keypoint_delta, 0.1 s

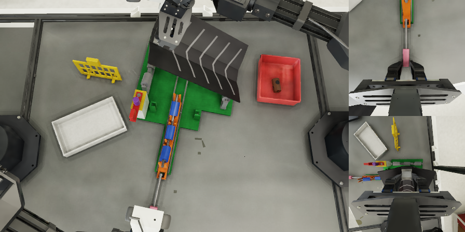R -27 589 389, -34 94 7, 20 0 98, 32. L -64 761 -44, 7 89 46, 98 3 -20, 19. Camera 780, 0 95 30, 100 0 0

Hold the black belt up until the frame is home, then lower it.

R504495500506500531494500468 L501491500485500500523502493
